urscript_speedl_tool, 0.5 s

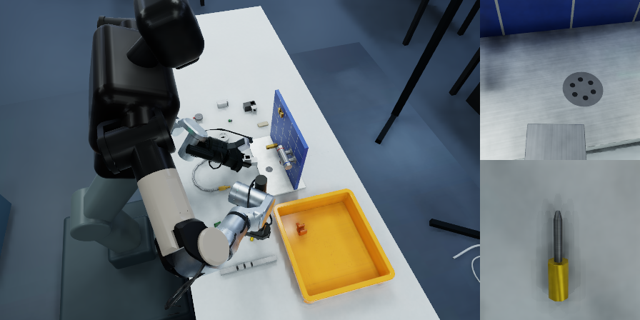R 37 1045 447, 1 100 2, 96 0 -29, 33. L 27 1064 766, 82 57 8, 10 0 -100, 26. Camera 1114, 0 81 59, 100 0 0

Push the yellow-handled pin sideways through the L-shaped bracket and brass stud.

speedl(in_tool([0.000, 0.000, 0.000, 0.00, 0.00, 0.00]), a=5) # right
rq_move(109) # right
speedl(in_tool([0.043, -0.107, 0.071, 0.26, 0.00, -0.19]), a=5) # left
rq_move(255) # left
